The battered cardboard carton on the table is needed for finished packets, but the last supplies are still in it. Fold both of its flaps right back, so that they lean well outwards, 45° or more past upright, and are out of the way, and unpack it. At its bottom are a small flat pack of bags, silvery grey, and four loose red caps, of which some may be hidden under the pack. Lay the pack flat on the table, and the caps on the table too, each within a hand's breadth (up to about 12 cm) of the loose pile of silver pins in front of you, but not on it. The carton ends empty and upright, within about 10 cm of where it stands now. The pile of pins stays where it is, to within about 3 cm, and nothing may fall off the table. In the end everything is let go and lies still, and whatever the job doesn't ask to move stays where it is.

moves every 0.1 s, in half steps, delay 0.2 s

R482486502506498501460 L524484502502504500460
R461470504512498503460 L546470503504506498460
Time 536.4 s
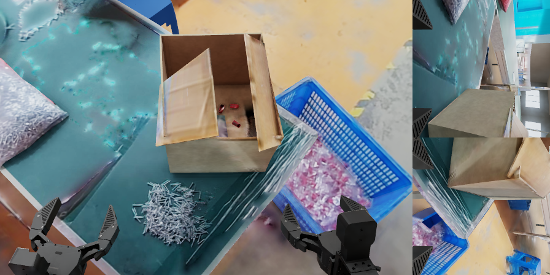C564 R560687303489559580599497516108e597665179 L443690304514528595599498486108e423663157

R431452503520496506460 L580444506508512497460e462502518
R415440506525494507460e510494503 L600434508510514497460e453508529
R403436500525492509460e517496514 L612426507512518497460
R403438500523490508460 L612426505512518497460
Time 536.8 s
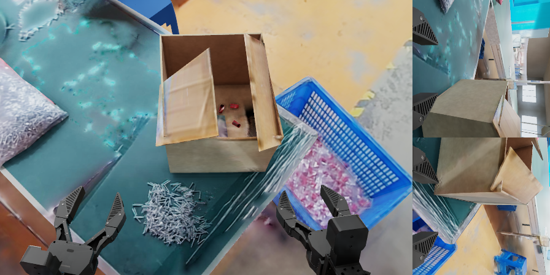C564 R552679305487549586599498516070e596666179 L454683305519524595598498481068e421663159

R403434504525490509460 L610424507512516497460
R405432507527492509467 L610424507512516497469
R415444504523494506479 L596432506510514497481e498538562
R427454503518494506490 L582440504508512497492e500534562
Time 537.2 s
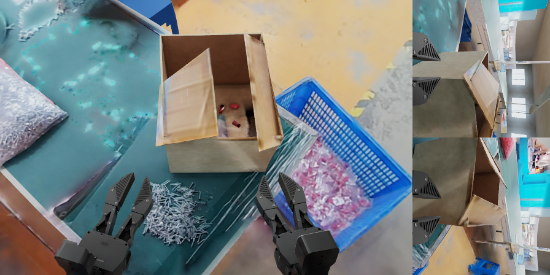C564 R534665306481532593598499520023e597667183 L475669306530517594595500470020e418669168

R445464503514494505500e498514542 L564454502506510497500
R462470502512496503500e502508536 L548464503506508499500
R480488502506498501500 L524482502
R492496501 L508490501
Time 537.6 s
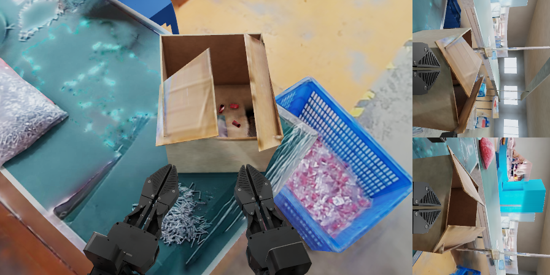C564 R522656307477519595597500523004e595670191 L490659307537512592593500463003e419675178

hold
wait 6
R493500525504500500500 L502500500
R487500549510500501500 L506500503
R481502570514500501500 L514500503502502498500
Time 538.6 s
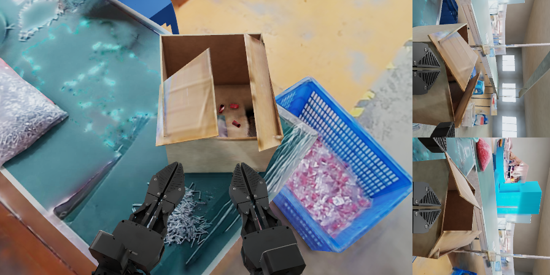C564 R520655308477517596597500524004e595671194 L492657307538511592592500462003e420676180

R478504578514500503500 L518500504
R480504580512502503500 L521502506502504500500
R482504581508504501500 L525498507502504500500e497508528
R507502555 L529500509502504498500e497510532
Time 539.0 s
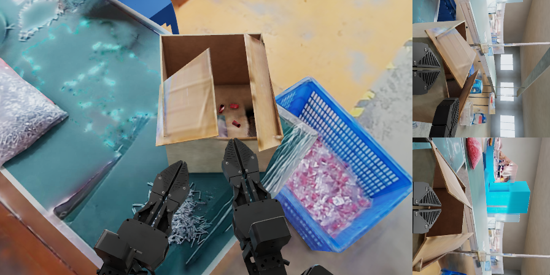C564 R517656321477508597597500523004e591675201 L495657308539509592592500461003e420677182

R529496529 L535500510502506498500
R551492511 L535500512502506498500
R558490504498500498500 L537498512504506498500
R568484503496500498500 L541500516504506498500
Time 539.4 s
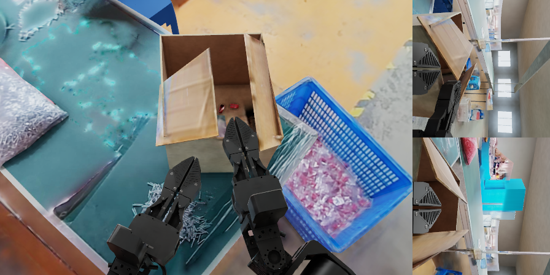C564 R519656331478506597598500522004e589676207 L500656310542507591591500458003e421679187

R570480505494500497500 L544500519
R572488505 L550498527504502498500
R570494505 L555500534504502498500e522514562
R560510502 L558504548502504498500e522514577
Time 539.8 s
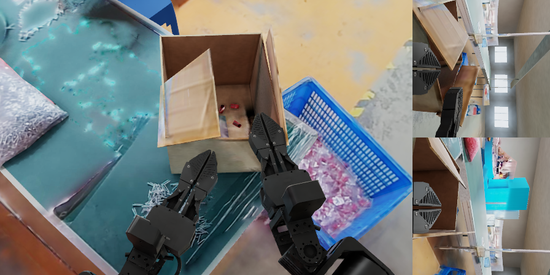C564 R531653332478509597598501522004e596672204 L508655313544504590590500456003e425682194

R550514501 L557502556
R538520502 L548500567
R530516503 L541502572
R522514502 L507502555e491494565
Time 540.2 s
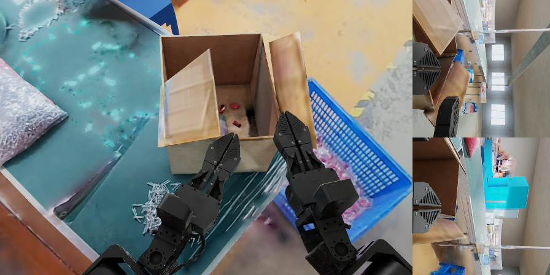C564 R542653333478508597598500522004e601668199 L519655323546502589589500454003e431684207

R518512500 L478500536e459490546
R514510499 L452480519
R514510499 L441462510
R512508499 L427448503502498500500
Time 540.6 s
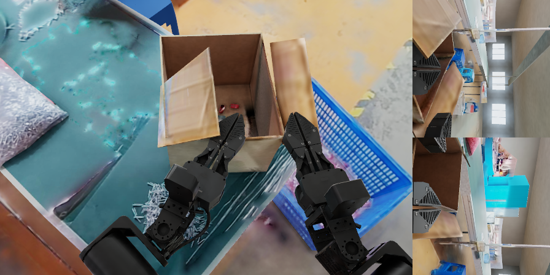C564 R547655333478509597598500522004e603667197 L519655332546503589589500454003e431684217

R510508499 L422446500500496500500e455488506
R508508499 L408454499498492502500e450488499
R506508501 L395462502498490504500
R506508501 L388490499498490502500
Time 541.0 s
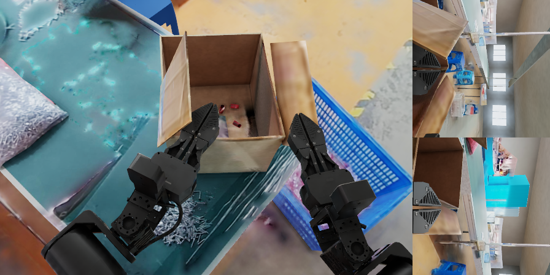C564 R549656333479509597598500522004e604666196 L506646332545504589589499455003e423682217

R506506499 L386512499500490500500
R506506499 L394544497498492502500
R504506498 L402560498496492502500
R504506500 L426566499494492501500
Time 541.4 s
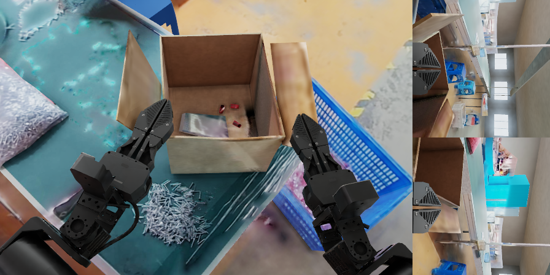C564 R550657333479509597598500521004e604666195 L484645332539505592592500460003e414679210

R502506500 L446560499492492501500
R500504498 L472534499496496502500
L488514501
hold
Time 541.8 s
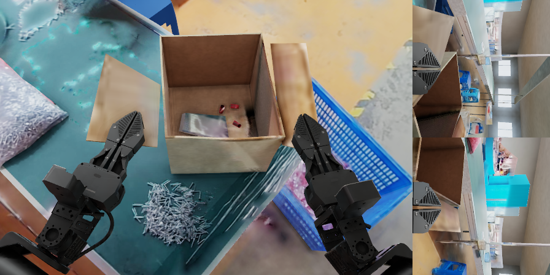C564 R551657334479509597598500521004e604665195 L471655332535508593594500465003e408677200

hold
hold
hold
hold
hold
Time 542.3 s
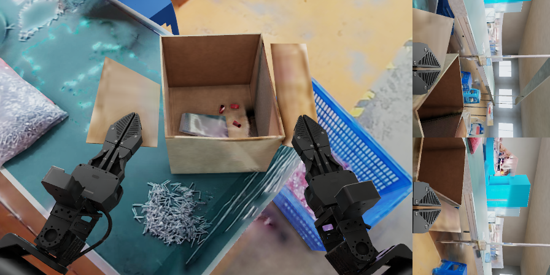C564 R551658333478509597598500522004e605665194 L471656332535508593594500465003e408676199

hold
R500472502 L497486490
R497442506500498496500 L494472479502500498500
R466440539498482484531 L479458468
R435458570493466473531 L466458462502498498500
R419488590485458464540 L446466460502494498500
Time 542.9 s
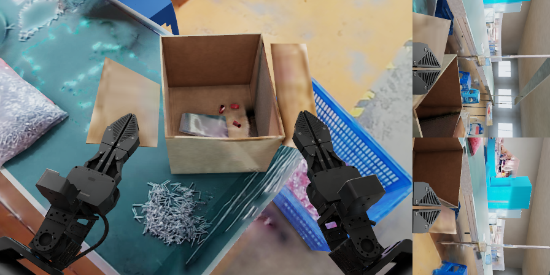C564 R549653334475512596597498525007e606664200 L469653329535508593594500465003e407675196

R412510598480454460540 L436478461500492498500
R409530587472454457540 L425490464498492500509
R412538578470456457540 L423496466500492500509
R416552558466458454528 L421508470498490500518
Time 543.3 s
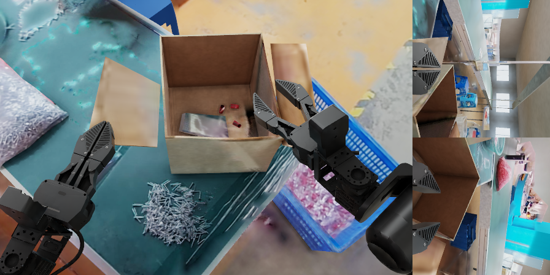C564 R532656350452534581581482555053e609656232 L458647322531507595595499469004e405671186

R421570544463460452516 L423518470496490500514
R429584527461462452507 L424522472494490501520e500462440
R440596516459466450500 L424528472494490501514e500462444
R453610505459468446500 L424532472494490501516
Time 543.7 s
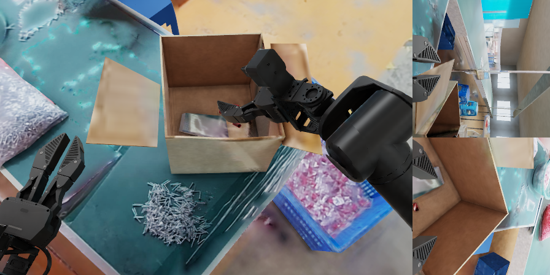C564 R515671359448569550553480582087e598639262 L443649316526508596597498474021e405665173

R460618498461468446500 L424536472492490499510
R474610497472476457500 L434530475494492499507
R488602501483486470500 L442526478496494502500
R498578504492494483500 L457520484496494502500
